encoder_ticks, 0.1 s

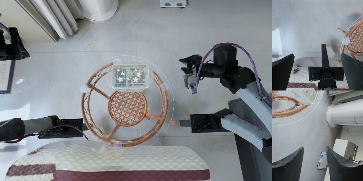R joints 22 63 47 -31 -39 -91, 257 -211 193, 26 78 -57, 66 28 69, 41. L joints 11 85 111 -87 4 10, 273 448 329, 50 2 -87, 1 -100 -2, 87. Camera 4 7 873, 21 -1 -98, -4 -100 0
2296,2762,2587,1692,1606,1011,41,2173,3012,3314,1057,2096,2159,87

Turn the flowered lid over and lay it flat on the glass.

2340,2767,2416,1956,1511,837,33,2173,3012,3314,1057,2096,2159,87
